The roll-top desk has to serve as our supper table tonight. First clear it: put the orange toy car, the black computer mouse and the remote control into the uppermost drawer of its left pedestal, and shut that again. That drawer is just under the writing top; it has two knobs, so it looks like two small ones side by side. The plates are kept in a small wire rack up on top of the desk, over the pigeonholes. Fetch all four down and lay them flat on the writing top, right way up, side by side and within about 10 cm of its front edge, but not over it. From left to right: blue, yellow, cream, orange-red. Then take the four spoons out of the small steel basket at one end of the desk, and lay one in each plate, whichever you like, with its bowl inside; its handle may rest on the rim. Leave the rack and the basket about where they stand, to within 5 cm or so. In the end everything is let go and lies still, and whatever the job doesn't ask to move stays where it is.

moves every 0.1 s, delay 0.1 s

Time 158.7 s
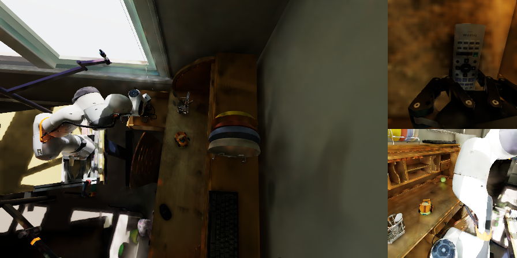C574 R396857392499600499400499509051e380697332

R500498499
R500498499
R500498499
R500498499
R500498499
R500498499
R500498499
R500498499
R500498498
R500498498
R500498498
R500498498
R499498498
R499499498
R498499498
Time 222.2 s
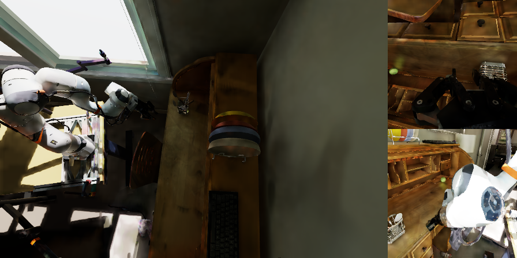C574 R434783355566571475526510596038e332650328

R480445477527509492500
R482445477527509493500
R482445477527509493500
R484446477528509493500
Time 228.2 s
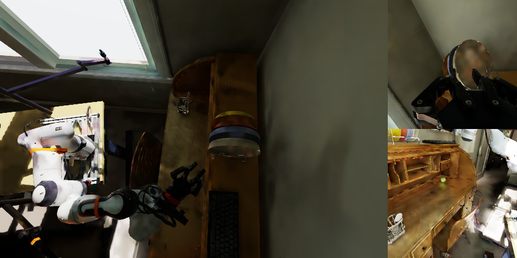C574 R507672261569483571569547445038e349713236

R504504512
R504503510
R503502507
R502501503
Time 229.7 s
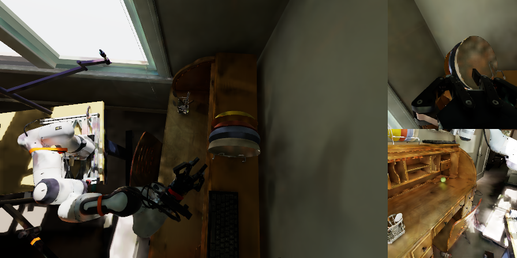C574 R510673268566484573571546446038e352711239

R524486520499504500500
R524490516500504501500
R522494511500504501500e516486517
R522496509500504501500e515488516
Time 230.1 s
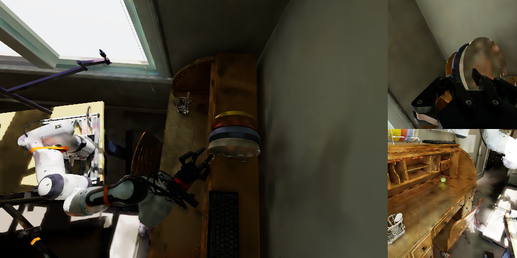C574 R515669276566484573571546446038e358708244

R521496509500503501500
R519495507500503501500
R517495506500503501500
R515497504500503501500
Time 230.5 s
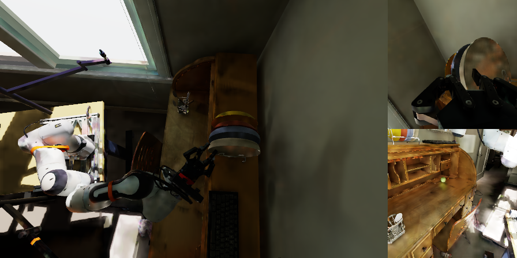C574 R519668280567485573570546445038e361706247

R513498503500503501500
R512498503
R512499504
R511499503
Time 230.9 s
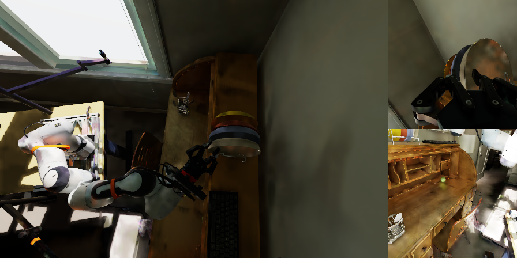C574 R521668282567485573570545445038e363705249

R510500501
R508500499
R507501498
R506501497
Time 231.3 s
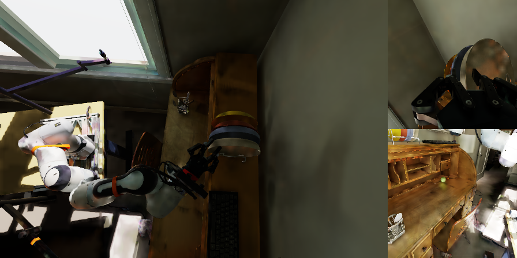C574 R522667283567485573570545445038e365705251

R505501498
R505501499
R504500500
R502500500
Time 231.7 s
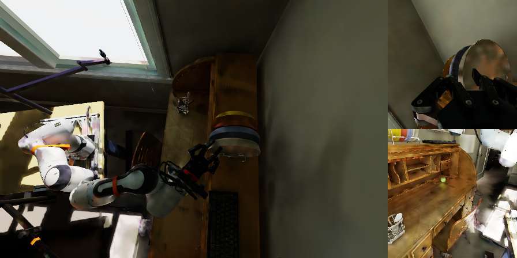C574 R524668282568485571569545443038e365705251

hold
hold
hold
hold
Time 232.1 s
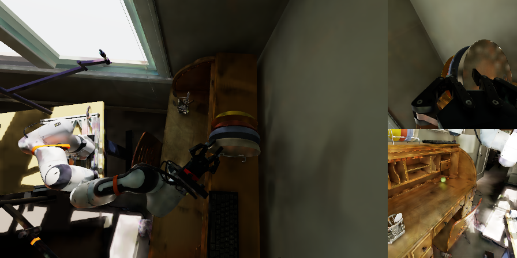C574 R524667282569485571568546443038e365705251

hold
hold
R497499500500500500462
R494498500500500500462
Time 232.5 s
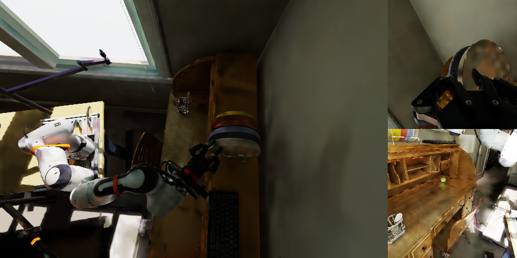C574 R524667282569485571568546443036e365705251

R494498500500500500464
R494499501500499500474
R495500501500499500483
R496503500500500500491
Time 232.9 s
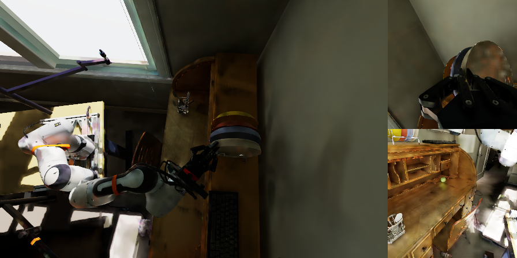C574 R524666282569485571568547443009e365704251

R498493500500500500491
R501484499500500500491
R501472500
R501461500
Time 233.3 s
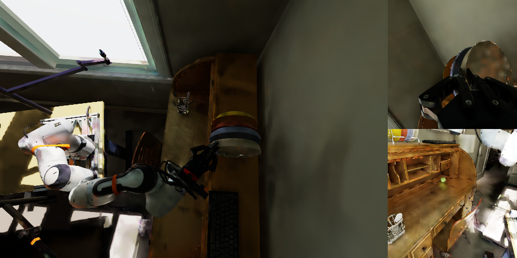C574 R524665282570486570567548443009e365703252

R500450502
R498444503
R494441503499498498491
R490441503499499497491
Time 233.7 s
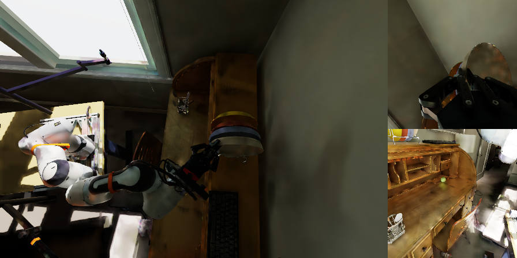C574 R524654282570486570567548443009e366698256

R491456502
R494472501
R497485501
R499493500
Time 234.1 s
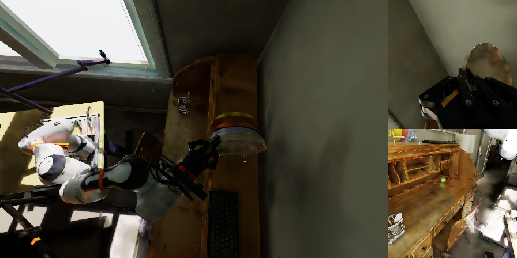C574 R522644283570486570567547442009e366693258

R500495500
R499495500
R499494500
R499495500
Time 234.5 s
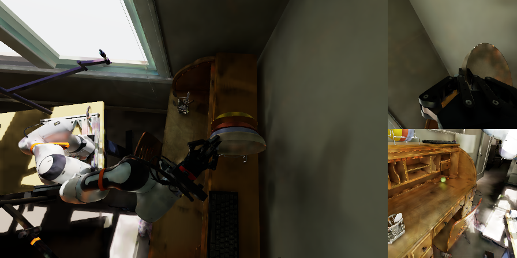C574 R522644283570486570567547443009e367693259

R499496501
R499496501
R499497501
R499498500
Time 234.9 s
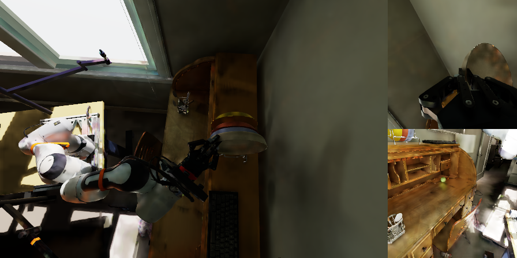C574 R522643283569485571568547443009e367693259

hold
hold
hold
R500502500
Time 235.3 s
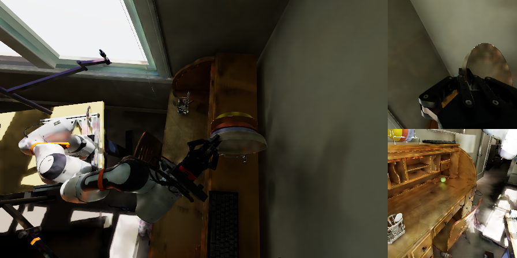C574 R522643283569485571568546443009e367693260

hold
hold
hold
hold
